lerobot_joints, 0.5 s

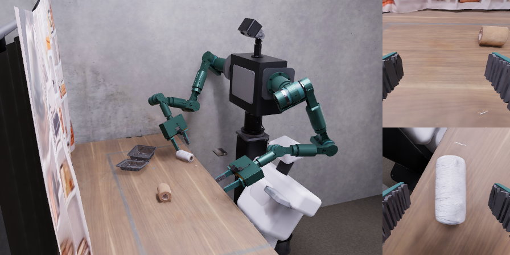R joints -55 105 97 -74 11 120 -93, 365 -59 90, -33 33 -89, 87 48 -14, 80. L joints 117 99 -91 -120 27 28 -23, 355 464 115, 92 0 -38, 0 -100 1, 80. Camera 943 1678 866, -32 -88 -34, -94 34 0
{"right_j1.pos": -54.7, "right_j2.pos": 104.5, "right_j3.pos": 96.9, "right_j4.pos": -73.9, "right_j5.pos": 11.2, "right_j6.pos": 120.2, "right_j7.pos": -92.8, "right_grip.pos": 100, "left_j1.pos": 116.7, "left_j2.pos": 98.6, "left_j3.pos": -90.6, "left_j4.pos": -120.4, "left_j5.pos": 27.2, "left_j6.pos": 27.5, "left_j7.pos": -23.0, "left_grip.pos": 100}

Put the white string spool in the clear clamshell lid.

{"right_j1.pos": -56.7, "right_j2.pos": 102.9, "right_j3.pos": 91.5, "right_j4.pos": -68.7, "right_j5.pos": 13.3, "right_j6.pos": 112.4, "right_j7.pos": -90.7, "right_grip.pos": 100, "left_j1.pos": 116.8, "left_j2.pos": 99.0, "left_j3.pos": -90.5, "left_j4.pos": -120.3, "left_j5.pos": 27.5, "left_j6.pos": 27.3, "left_j7.pos": -22.9, "left_grip.pos": 100}
